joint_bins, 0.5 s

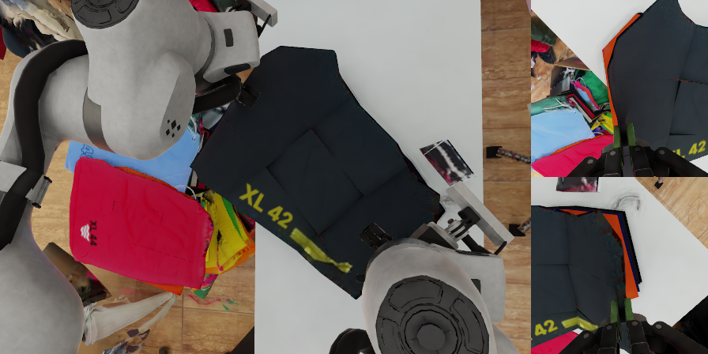R joints 20 -6 0 -134 0 129 66, 458 -135 435, 0 0 -100, -70 -72 1, 9. L joints -12 40 -4 -70 3 109 20, 719 121 434, 0 0 -100, -57 -82 0, 9. Camera 549 -97 1055, 4 26 -96, 1 -97 -26

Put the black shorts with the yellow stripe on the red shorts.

132 129 131 129 129 131 131 0 134 117 129 110 127 135 131 1
